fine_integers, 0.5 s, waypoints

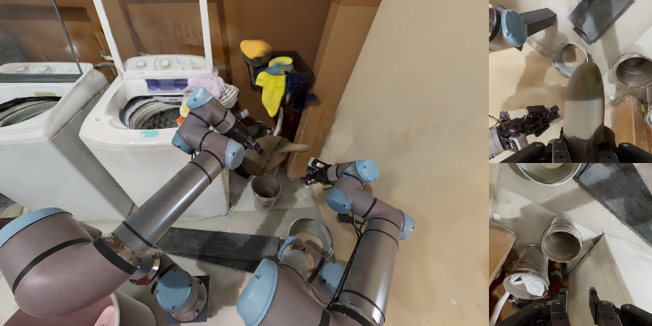R 407 -263 735, 54 32 -78, -49 87 2, 29. L 420 -24 913, 7 -64 -76, 83 46 -32, 27. Camera -122 58 1420, 68 -4 -73, -5 -100 1
40708,-26262,73456,-6197,24012,2422,2930,41954,-2378,91279,12129,23430,-8117,2723

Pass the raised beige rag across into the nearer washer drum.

40879,-32732,61886,-5814,27411,1101,4972,39131,13833,103571,12872,20328,-5766,39
